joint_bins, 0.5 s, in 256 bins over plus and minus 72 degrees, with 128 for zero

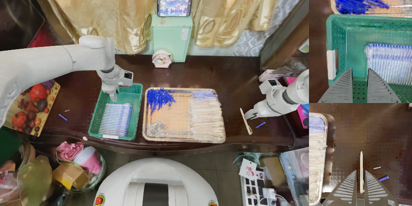R joints 36 -59 -104 -68 99 -67 -4, 536 -425 45, 10 1 -99, 13 -99 0, 18. L joints -44 19 131 -57 -37 29 -57, 618 231 50, 4 11 -99, -100 -1 -4, 43. Camera 241 -4 722, 46 5 -89, 6 -100 -2

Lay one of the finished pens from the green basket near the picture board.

128 128 127 128 128 128 128 39 128 128 128 128 128 128 128 95
